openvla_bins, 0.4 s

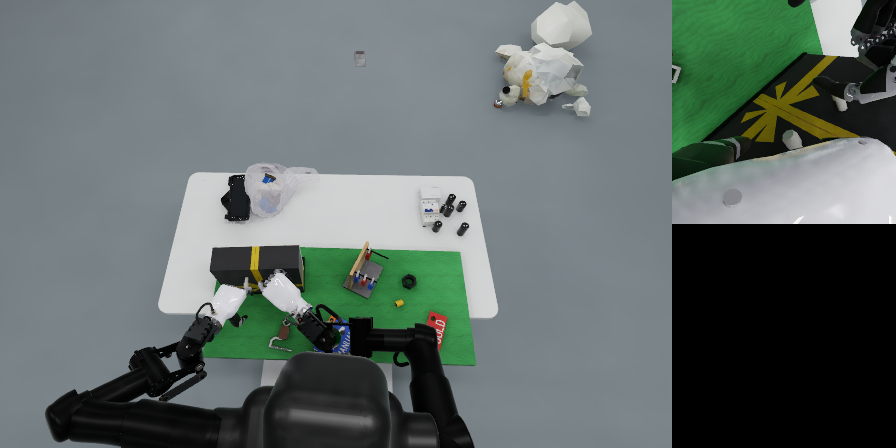R -195 198 1121, -54 14 83, -70 -63 -35, 59, tips -57 103 188, -61 181 203, -63 120 151, -83 124 141, -103 129 132. L -265 248 1108, 45 36 82, 21 -93 29, 59, tips 35 102 188, 37 193 197, 43 126 147, 64 131 139, 85 135 132. Camera 1286, 1 -47 -88

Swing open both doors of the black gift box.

128 128 128 128 128 128 180 128 128 128 128 128 128 128 128 128 128 128 128 128 128 128 121 107 124 150 117 134 179 128 128 128 128 128 128 128 128 128 128 128 128 128 128 128
